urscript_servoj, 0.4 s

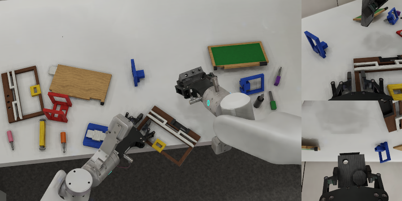R joints 79 21 -112 -69 -66 -12 30, 631 -68 105, 67 18 -72, -26 96 -1, 58. L joints -33 22 60 -47 -41 -14 -18, 572 65 13, 68 -65 -34, -69 -73 0, 20. Camera 193 89 1060, 38 -5 -92, -12 -99 0
servoj([1.3855, 0.3634, -1.9515, -1.2016, -1.1505, -0.2071, 0.5294]) # right
rq_move(46) # right
servoj([-0.5697, 0.3881, 1.0393, -0.8120, -0.7157, -0.2486, -0.3206]) # left
rq_move(184) # left

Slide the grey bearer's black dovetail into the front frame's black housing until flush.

rq_move(195) # right
servoj([-0.5706, 0.3837, 1.0396, -0.8104, -0.7155, -0.2483, -0.3170]) # left
rq_move(255) # left
